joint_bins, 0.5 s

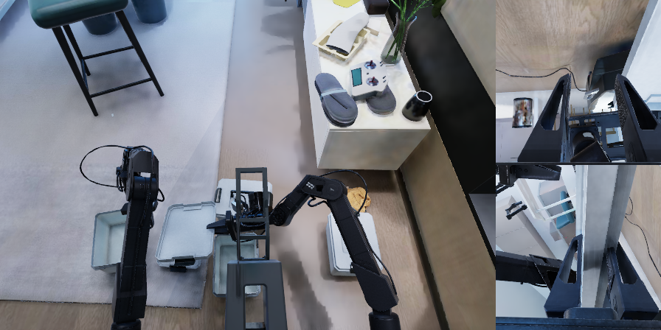R joints 63 106 -64 -38 20 32, 245 136 311, -5 99 -16, -33 -17 -93, 19. L joints 30 70 -86 74 -25 24, 256 353 340, -53 -11 -84, 5 -99 9, 33. Camera -119 7 1291, 53 0 -85, -3 -100 -2

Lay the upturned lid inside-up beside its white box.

128 128 128 128 128 128 0 70 120 139 108 164 78 92
